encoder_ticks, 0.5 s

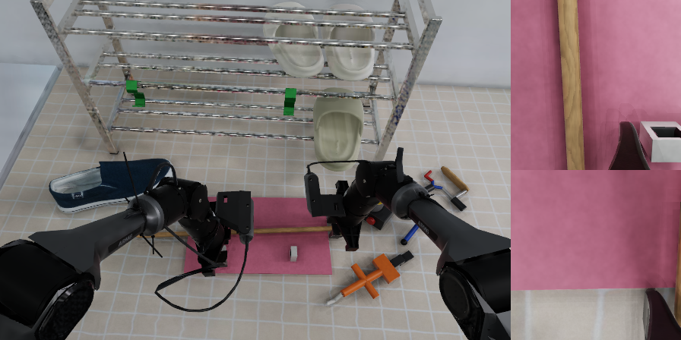R joints 18 123 -87 10 52 -83, 407 -124 12, 8 18 -98, 99 12 10, 27. L joints -26 109 -69 -14 48 70, 326 104 26, 2 -21 -98, -100 -7 0, 41. Camera 10 11 764, 58 5 -81, 8 -100 0
2253,3449,1056,2160,2643,1100,27,1754,3292,1259,1887,2595,2841,41

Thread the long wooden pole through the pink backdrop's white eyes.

2254,3449,1056,2163,2641,1100,0,1754,3296,1259,1887,2593,2841,0
